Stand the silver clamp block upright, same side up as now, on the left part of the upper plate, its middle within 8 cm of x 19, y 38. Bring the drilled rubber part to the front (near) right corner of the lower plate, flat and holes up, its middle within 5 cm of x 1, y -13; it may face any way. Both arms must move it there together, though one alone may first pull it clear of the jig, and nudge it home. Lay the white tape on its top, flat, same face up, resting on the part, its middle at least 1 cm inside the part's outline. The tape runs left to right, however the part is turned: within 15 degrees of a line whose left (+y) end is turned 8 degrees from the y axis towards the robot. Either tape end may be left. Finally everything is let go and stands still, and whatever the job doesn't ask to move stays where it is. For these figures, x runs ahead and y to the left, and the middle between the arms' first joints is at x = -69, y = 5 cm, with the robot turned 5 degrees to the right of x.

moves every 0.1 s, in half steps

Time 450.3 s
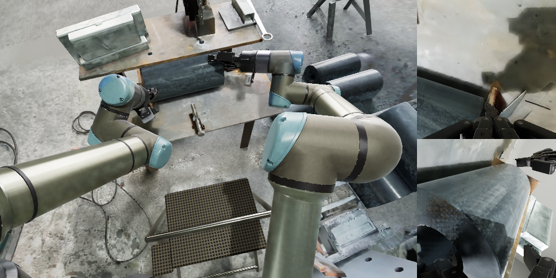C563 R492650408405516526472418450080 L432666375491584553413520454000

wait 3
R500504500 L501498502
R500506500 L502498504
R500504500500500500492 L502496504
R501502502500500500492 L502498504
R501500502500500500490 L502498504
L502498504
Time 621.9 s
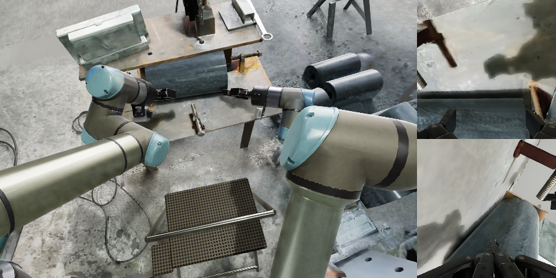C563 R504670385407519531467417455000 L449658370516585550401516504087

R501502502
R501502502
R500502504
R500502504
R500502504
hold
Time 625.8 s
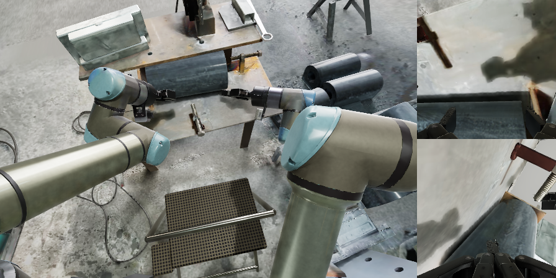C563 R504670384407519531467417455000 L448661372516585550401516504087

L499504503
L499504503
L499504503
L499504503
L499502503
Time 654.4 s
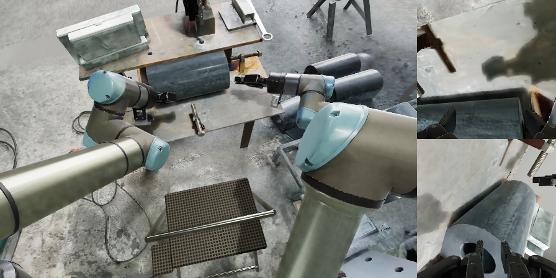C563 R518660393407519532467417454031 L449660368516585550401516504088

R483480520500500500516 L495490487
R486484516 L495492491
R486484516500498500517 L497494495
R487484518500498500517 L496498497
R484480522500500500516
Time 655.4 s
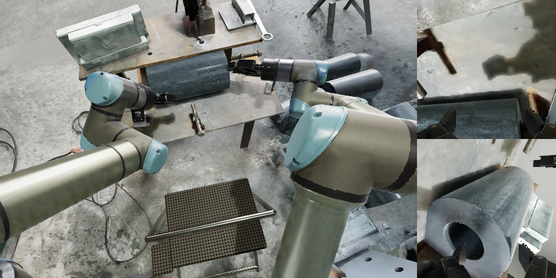C563 R511652401407519532468417454069 L449659367516585550401516504087

R482496523
R481500525
R481500523
R486502516
R492502506
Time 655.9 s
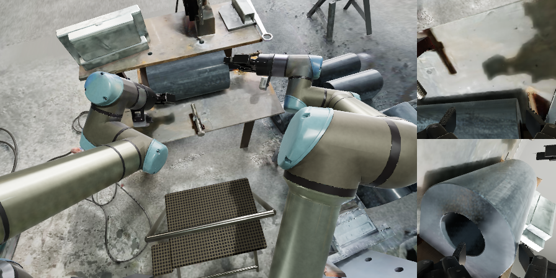C563 R508652406407519532468417454069 L448659367516585550401516504087

hold
R496500500
R491500500
R486502498
R485502497
R485502497
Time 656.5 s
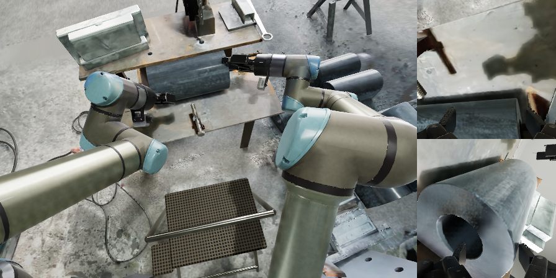C563 R506652406407519532468417454069 L448659367516585550401516504087

R485502497
R483504497
R483502497
R483502497
R486502498
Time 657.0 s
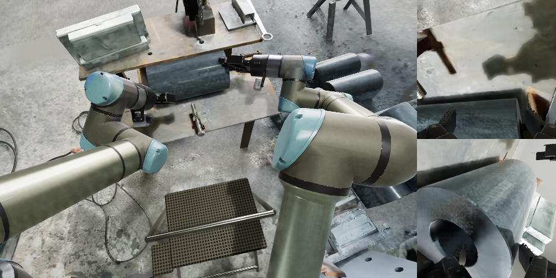C563 R502652405407519532468417454069 L448659367516585550401516504087

R490502498
R490502498
R490502498
R490502498
R491502500
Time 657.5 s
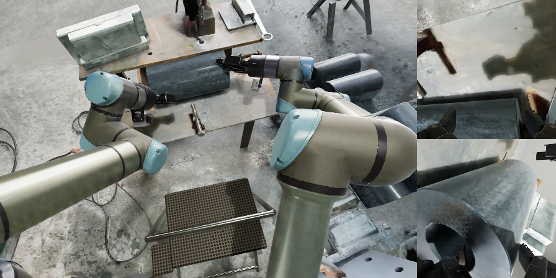C563 R501652405407519532468417454069 L448659367516585550401516504087

R490500498
R490502498
R495502498
R495502498
R493502499
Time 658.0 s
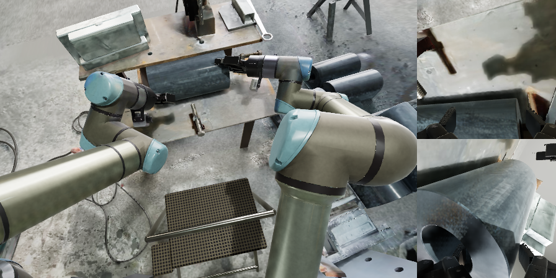C563 R499652405407519532468417454069 L448659367516585550401516504087

R493502499
R496502500
R496502500
R496500500
R497498499
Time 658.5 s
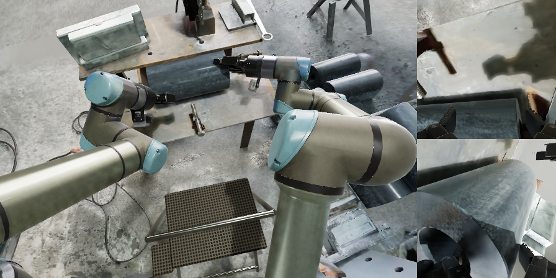C563 R498652404407519532468417454069 L448659367516585550401516504087

hold
R500496500
R500492500
R500492500
R500490500
R500492500
R500492500
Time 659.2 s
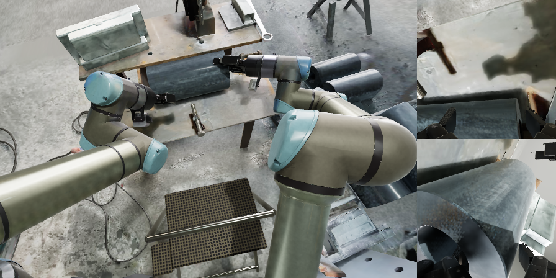C563 R498651405407519532468417455069 L448659367516585550401516504087

R500492500
R500492500
R500496500
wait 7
R500498500
hold
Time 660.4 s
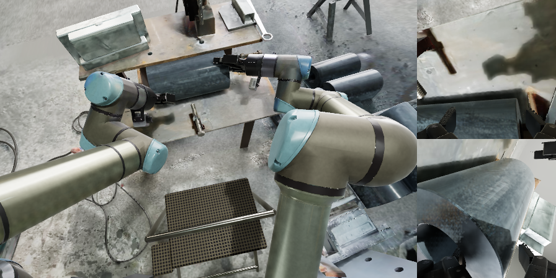C563 R498650405407519532468417454069 L448659367516585550401516504087

hold
R500498500
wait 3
R500498500
hold
R500498500
R500498500
R499496498
R499496498
R500496500
R500494500
R500494500
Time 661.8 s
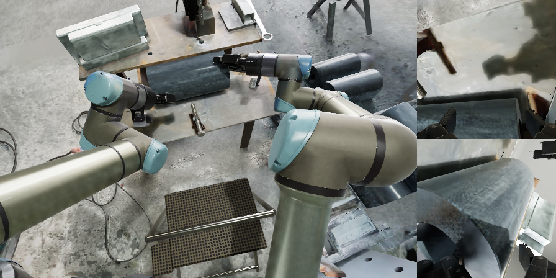C563 R498650404407519532468417455069 L448659367516585550401516504087

R500494500
R500494500
R500492500
R500492500
R500492500
R500494500
R500494500
R500494500
R500494500
R500494500
R500494500
R500496500
R500496500
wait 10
R500496500
R500496500
R500494500
R500494500
R500496500
R500496500
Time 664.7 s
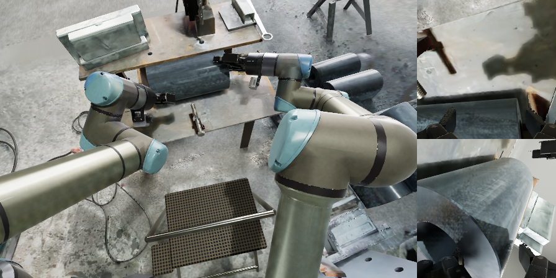C563 R498649404407519532468417455070 L448659367516585550401516504087

R501496497
hold
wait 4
R502496499
R501496497
hold
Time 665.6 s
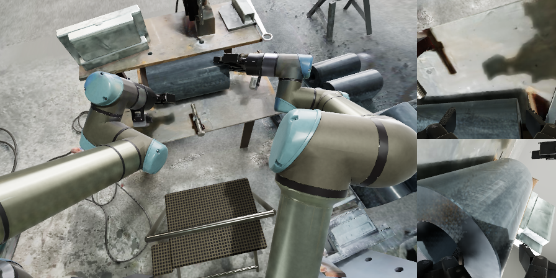C563 R498649404407519532468417455070 L448659367516585550401516504087

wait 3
R499496498
R501498497
hold
hold
R500496500
R499496498
R499496498
R499496498
R499496498
R499496498
R499496498
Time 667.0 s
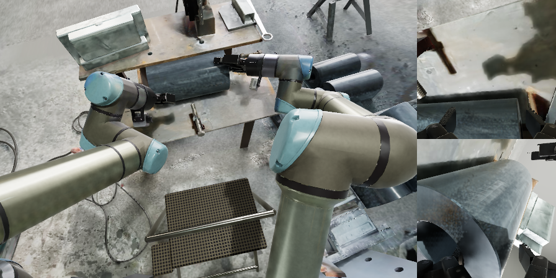C563 R499649403407519532468417455070 L448659367516585550401516504087

R499496498
R499496498
R499496498
R499496498
R499496498
R499496498
R499496498
R499496498
R499496498
R499496498
R499496498
R499496498
R499496498
R499496498
R499496498
R499496498
R499496498
R499494498
R499494498
R499496498
R499496498
R499496498
R498496496
R498496496
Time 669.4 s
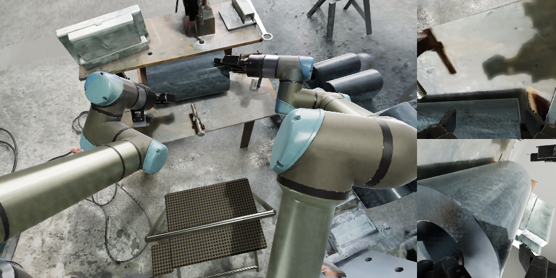C563 R499649402407519532467417455070 L448659367516585550401516504087

R498496496
hold
hold
hold
R499498498
hold
hold
hold
hold
R499498498
R499500498
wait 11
R499500498
R499498498
hold
hold
hold
hold
hold
R499498498
hold
hold
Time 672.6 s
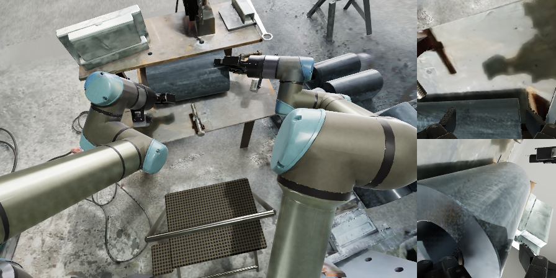C563 R499649401407519532468417455070 L448659367516585550401516504087

R499498498
hold
hold
R501500497
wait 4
R499498498
hold
R501498497
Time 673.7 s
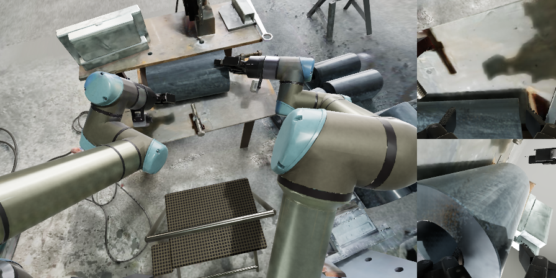C563 R499649400407519532468417455070 L448659367516585550401516504087

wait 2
R500500500
hold
R499500498
R501500497
hold
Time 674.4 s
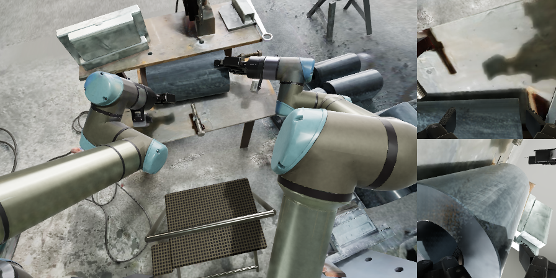C563 R499649400407519532468417454070 L448659367516585550401516504087

hold
hold
R499500498
R501500497
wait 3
R499498498
hold
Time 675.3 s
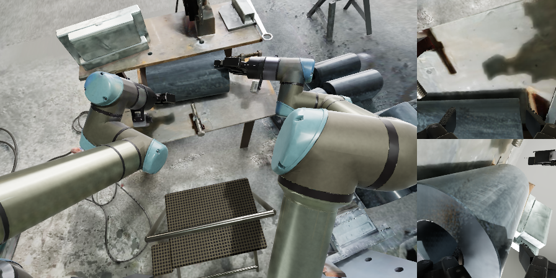C563 R499649399407519532468417454070 L448659367516585550401516504087

hold
R502500499
R501500497
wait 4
R499498498
R501498497
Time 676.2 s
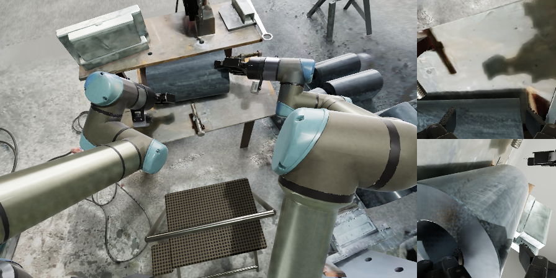C563 R499649399407519532468417455070 L448659367516585550401516504087

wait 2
R500500500
hold
R500502500
R500504500
R500506500
R500508500
R500510500
R500512500
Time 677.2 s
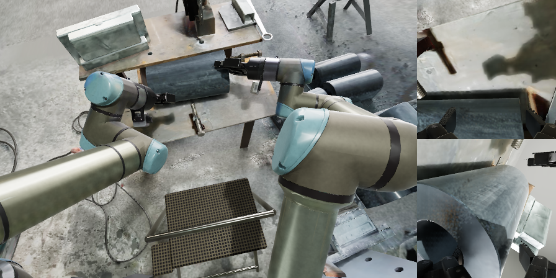C563 R499649399407519532468417454070 L448659367516585550401516504087

R500512500
R500512500
R500512500
R501512511
R501512511
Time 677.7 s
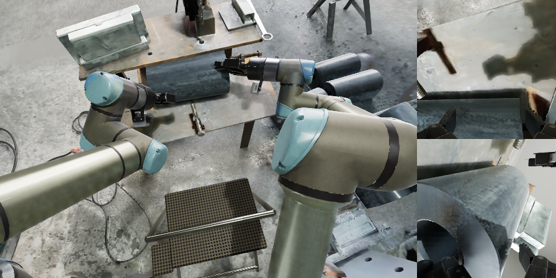C563 R499649399407518532468417454070 L448659367516585550401516504087

R500512509
R500514500497500499510
R500514500497500499510
R501514502497500499510
R501514502
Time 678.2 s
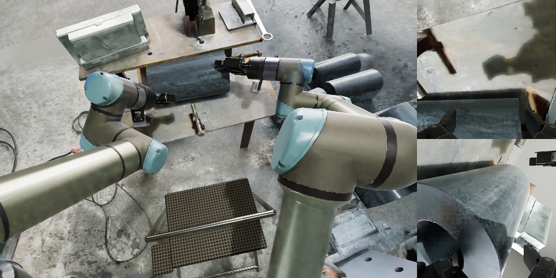C563 R499650400407519531468417454080 L448659367516585550401516504087

R501514502
R500512500
R500508500
R500504500
hold
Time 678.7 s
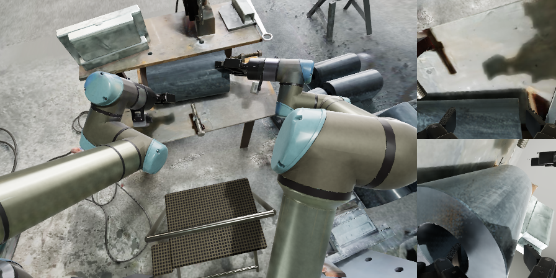C563 R499651400407519531468417454080 L448659367516585550401516504087

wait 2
R502502499 L498502501
R504500498 L498504501
R504500500 L496506502
R507498501 L496508502
R507494501 L496508502
R507494501 L497508504
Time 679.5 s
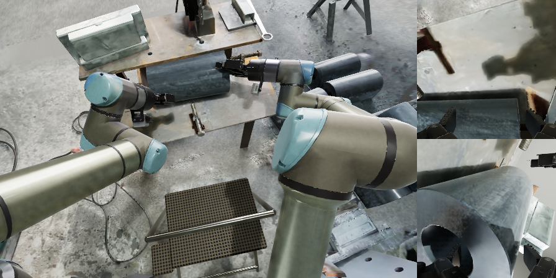C563 R500652400407519531468417455080 L448660367516585550401516504087

R506494499 L497508504
R507492501 L498506505
R507492501 L498504505
R507492501 L499504507
R504492500 L499504507
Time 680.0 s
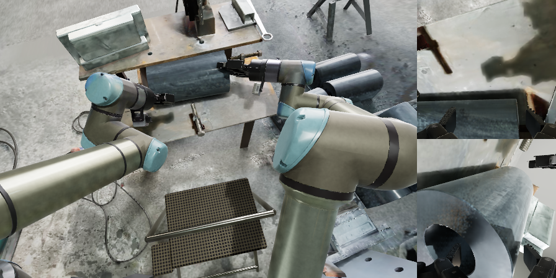C563 R501652400407519531468417455080 L447661368516585550401516504087

R504492500 L501504506
R503492501 L501504506
R503492501 L501504506
R503492501 L499502507
R503492501 L498502505
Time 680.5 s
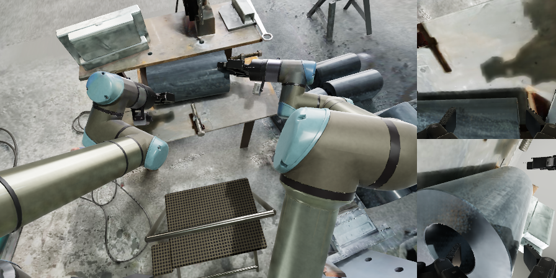C563 R502652400407519531468417455080 L447662370516585550401516504087

R503494501 L498502505
R500496500 L501504506
L501504506
L501504506
L498502505
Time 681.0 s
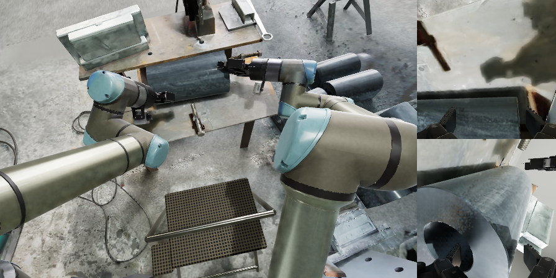C563 R502651400407519531468417455080 L447662371516585550401516504087

L499502507
L498504505
L501504506
L500504504
L499504507
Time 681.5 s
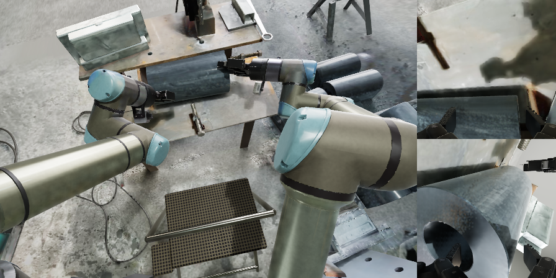C563 R502651400407519531468417455080 L447662372516585550401516504087

L498504505
L499504507
L501504506
L499504507
L501502506
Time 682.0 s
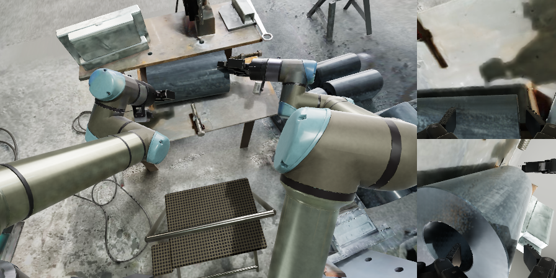C563 R502651400407519531468417455080 L447663373516585550401516504087

L501502506
L501502506
L500502504
L500500504
L502500504
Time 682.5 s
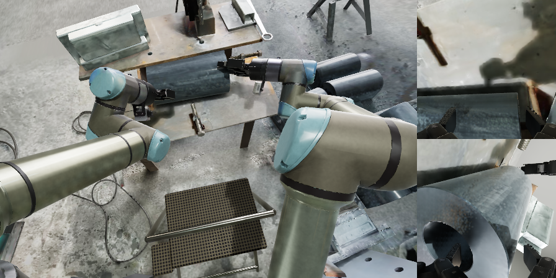C563 R502651400407519531468417455080 L447663374516585550401516504087

L502500504
L502500504
hold
L502498504
hold
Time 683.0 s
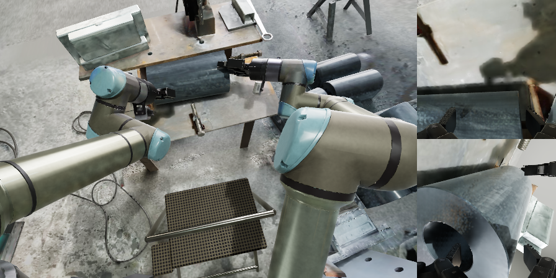C563 R502651400407519531468417455080 L447663375516585550401516504087

hold
L501498502
hold
hold
hold
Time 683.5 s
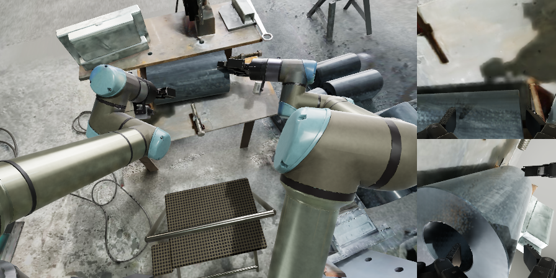C563 R502651400407519531468417455080 L447662375516585550401516504087

L502500499
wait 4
L504500500
hold
hold
hold
L503500501
hold
hold
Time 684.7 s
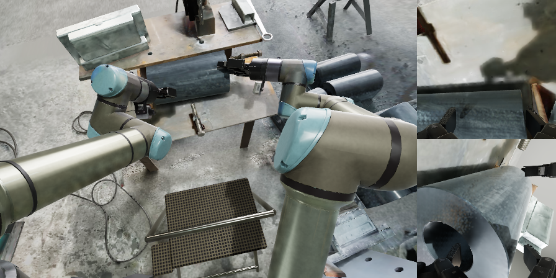C563 R502651400407519531468417455080 L448662375516585550401516504087

L501502502
L503500501
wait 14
L503500501
hold
hold
hold
hold
L503498501
L503498501
L504498500
L503498501
L503498501
L503498501
L504498500
L504498500
L503498501
L503498501
L503498501
L504498500
L503498501
L503498501
L503498501
L504498500
L503498501
L503498501
L503498501
L504498500
L504498500
L503498501
L504496500
L504496500
L507496501
L507494501
L507494501
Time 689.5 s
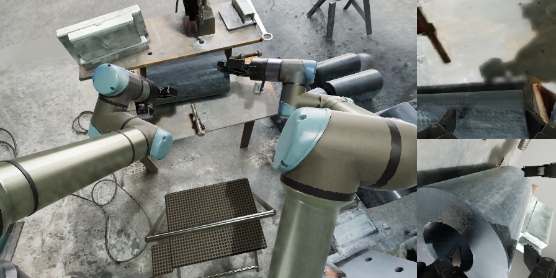C563 R502651400407519531468417455080 L449662375515585550401515504088

L509494500
L509494500
L508492498
L508492498
L510492497
L508494498
L508494498
L508494498
L508494498
L508494498
L508496498
L508496498
L508496498
L507496496
L507496496
L507496496
L508496498
L507496496
L507496496
L507496496
L508496498
L507496496
L507496496
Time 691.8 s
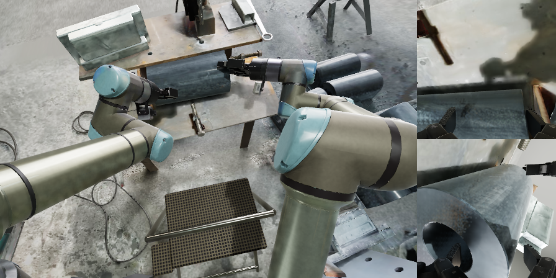C563 R502651400407519531468417455080 L449662374515585550401515504088

L507496496
L508496498
L507496496
L507496496
L507498496
L508498498
L507498496
L507498496
L507498496
L507498496
L507498496
L507498496
L507498496
L507498496
L509498495
L507498496
L509498495
L507498496
L509498495
L509498495
L509498495
L507498496
L507498496
L509498495
L509498495
L509498495
L507498496
L507498496
L507498496
L508498494
L508498494
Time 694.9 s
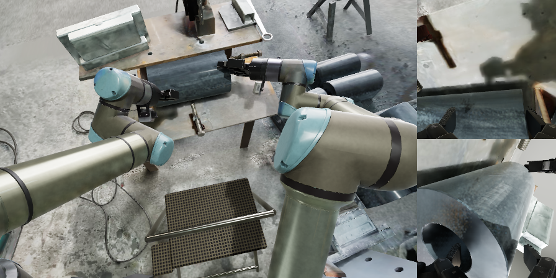C563 R502651400407519531468417455080 L451662372515585550401515504088

L507498496
L505498497
L505498497
L505500497
L505500497
L505500497
L505500497
L505500497
L505500497
L505500497
L504500495
L505500497
L505500497
L505500497
L505500497
L505500497
L505500497
L505500497
L505500497
L505500497
L505500497
L505500497
L505500497
L505500497
L505500497
L505500497
L505500497
L505500497
L505500497
L505500497
L505500497
L505500497
L505500497
L505500497
L505500497
L505500497
L505500497
L505500497
L505500497
L505500497
L505500497
L505500497
L505500497
L505500497
L505500497
L505500497
L505500497
L505500497
L505500497
L505498497
L505498497
L507496496
L508496498
L508496498
L508496498
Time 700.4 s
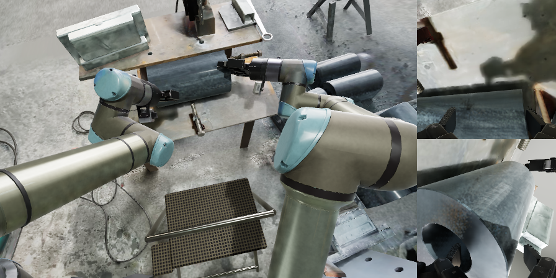C563 R502651400407519531468417455080 L451662372515585550401515504088

L510496497
L509496495
L509496495
L509496495
L508496498
L508496498
L507496496
L509496495
L509496495
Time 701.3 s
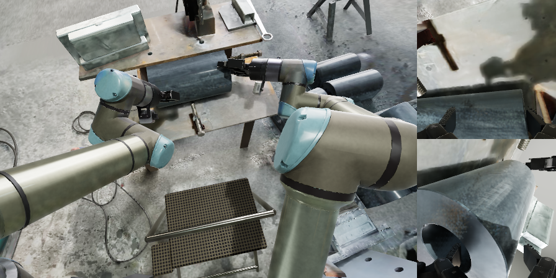C563 R502651400407519531468417455080 L451661371515585550401515504088

L507496496
L507496496
L507498496
L508498498
L508498498
L507498496
L507498496
L509498495
L507498496
L509498495
L509496495
L509496495
L507498496
L507498496
L507498496
L509498495
L507498496
L509498495
L507498496
L509498495
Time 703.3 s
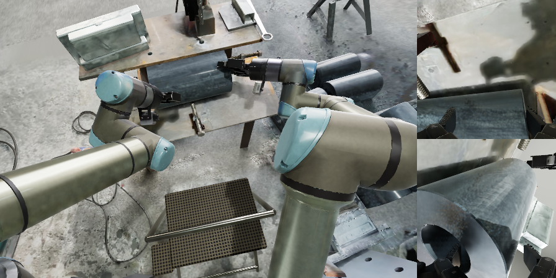C563 R502651400407519531468417455080 L452661369515585550401515504088

L509498495
L509498495
L509498495
L507498496
L509496495
L509496495
L509498495
L507498496
L507498496
L507498496
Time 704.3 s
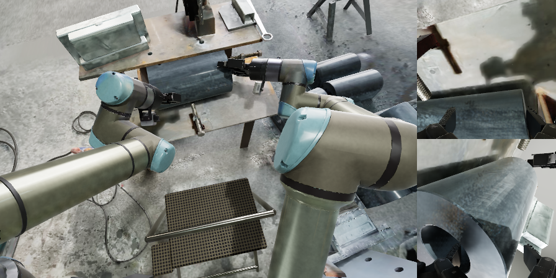C563 R502651400407519531468417455080 L453661369515585550401515504088

L507498496
L507498496
L509498495
L509498495
L509498495
L507496496
L507496496
L508498494
L507498496
L507498496
L507498496
L507498496
L507498496
L507498496
L507498496
L506498495
L505498497
L505498497
L504500498
L504500498
L504500498
L504500498
L504500498
L504500498
L504500498
L504500498
L504500498
L504500498
L504500498
L504500498
L504500498
L504500498
L504500498
L504500498
L504500498
L504500498
L504500498
L504500498
L504500498
L504500498
L505498497
L505498497
L505496497
L507496496
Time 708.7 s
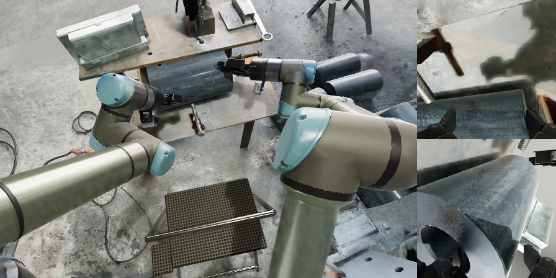C563 R502651400407519531468417455080 L454661367515585550401516504088

L507496496
L507496496
L507496496
L507496496
L508496498
L507496496
L507498496
L507496496
L507498496
L507498496
L507498496
L507498496
L507498496
L507498496
L507498496
L507498496
L507498496
L507498496
L509498495
L509498495
L509498495
L507498496
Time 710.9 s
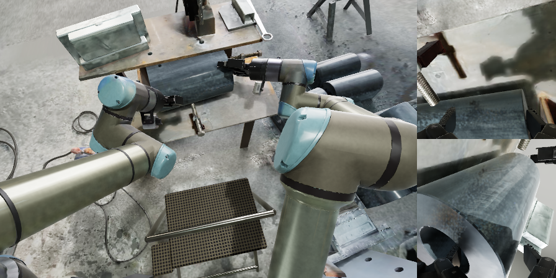C563 R502651400407519531468417455080 L455661365515585550401515504088

L507498496
L509498495
L509498495
L509498495
L507496496
L507496496
L507498496
L507498496
L509498495
L509498495
L509498495
L507498496
L507498496
L507498496
L508498494
L508498494
L507498496
L507498496
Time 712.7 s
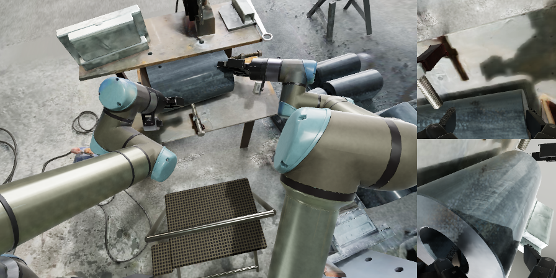C563 R502651400407519531468417455080 L456661364515585550401515504088

L507498496
L507498496
L507498496
L507498496
L507498496
L507498496
L509498495
L509498495
L507498496
L507498496
L507498496
L508498494
L508498494
L507498496
L505498497
L505498497
L505498497
L505498497
L505498497
L505498497
L505500497
L505500497
L505500497
L505500497
L503500496
L504500498
L504500498
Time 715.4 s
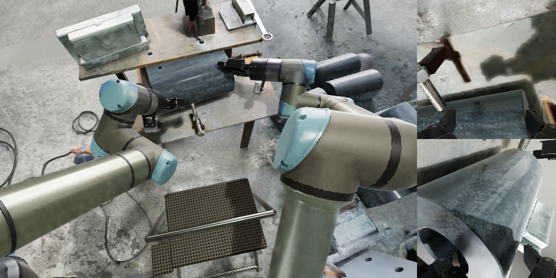C563 R502651400407519531468417454080 L457661363515585550401516504088

L504500498
L504500498
L504500498
L504500498
L504500498
L504500498
L504500498
L504500498
L504500498
L504500498
L504500498
L504500498
L504500498
R500500500502500499500 L503500496
R500500500504500500500 L501500497
R501500502506500499500 L498500496
L496502497
R503502501504498498500 L494502496
R502502499505498497500 L492502497
